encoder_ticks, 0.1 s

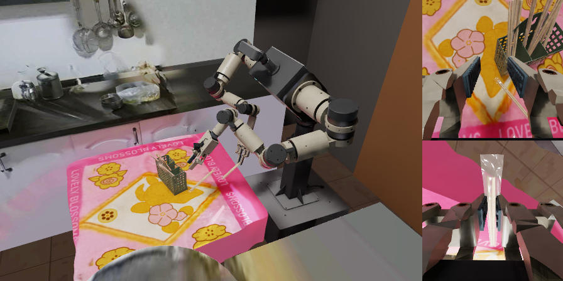R joints 3 111 -11 -84 27 85 -104, 209 -29 9, 34 22 -92, -54 84 0, 10. L joints -37 94 139 66 -35 -96 136, 542 122 199, 59 -10 -80, -11 -99 5, 35. Camera 851 1239 1125, -29 -77 -56, -94 35 0
2084,3311,1918,1097,2359,3019,865,10,1624,3114,3631,2803,1648,960,3594,35

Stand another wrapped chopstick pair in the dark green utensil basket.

2090,3307,1931,1085,2363,3028,871,6,1624,3114,3631,2803,1648,960,3593,36
